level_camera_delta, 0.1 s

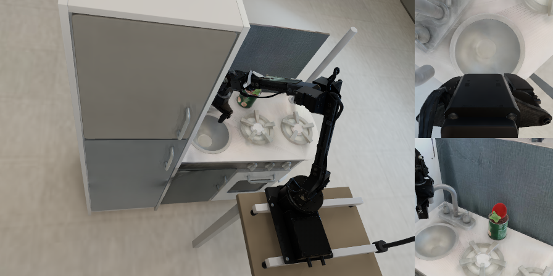R 247 769 554, 3 100 -4, 77 -5 -63, 52. Camera 898, 24 83 50, 96 -28 0

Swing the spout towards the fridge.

R506485466503500503501
